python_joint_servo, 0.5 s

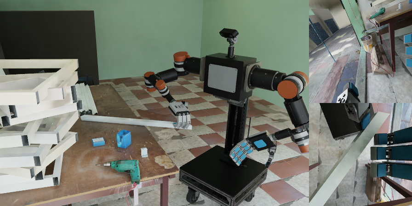R joints 166 -64 -7 96 -162 3 54, 416 -120 37, -5 -13 -99, -80 -58 12, 12, tips -99 -67 135, -92 -101 129, -58 -101 111, -32 -116 106. L joints -81 -63 -125 107 -90 -113 -35, 451 455 7, 87 31 -39, 29 -95 -9, 145, tips -104 36 147, -157 205 127, -127 222 126, -95 235 127. Torso joints 508. Base. Head -22 36. Camera 1805 1011 856, -65 -67 -34, -72 70 0
right.servo_j([2.889, -1.124, -0.130, 1.669, -2.825, 0.059, 0.937])
right.gripper.move(0.012)
right.move_thumb(-0.099, -0.067, 0.135)
right.move_index(-0.092, -0.101, 0.129)
right.move_middle(-0.058, -0.101, 0.111)
right.move_ring(-0.032, -0.116, 0.106)
left.servo_j([-1.421, -1.092, -2.188, 1.870, -1.563, -1.976, -0.605])
left.gripper.move(0.145)
left.move_thumb(-0.104, 0.036, 0.147)
left.move_index(-0.157, 0.205, 0.127)
left.move_middle(-0.127, 0.222, 0.126)
left.move_ring(-0.095, 0.235, 0.127)
torso.move(0.508)
base.move(0.000, 0.000, 0.000)
head.move(-0.384, 0.628)

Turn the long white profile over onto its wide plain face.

right.servo_j([2.889, -1.127, -0.137, 1.660, -2.823, 0.049, 0.938])
right.gripper.move(0.010)
left.servo_j([-1.405, -1.106, -2.182, 1.849, -1.538, -1.965, -0.562])
left.gripper.move(0.144)
left.move_thumb(-0.104, 0.035, 0.147)
torso.move(0.513)
head.move(-0.382, 0.627)
